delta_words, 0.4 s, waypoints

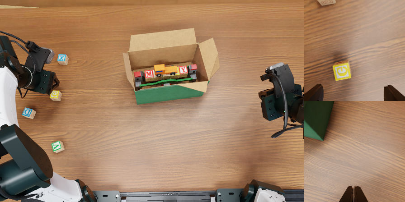R 302 674 250, -21 81 54, 93 0 36, 0. L -340 740 325, 11 94 33, 96 -1 -28, 54. Camera 882, -1 94 33, 100 1 0

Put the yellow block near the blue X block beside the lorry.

R right 0 L left 21 down 57 near 11 tipnear 1 ccw 13 open 1
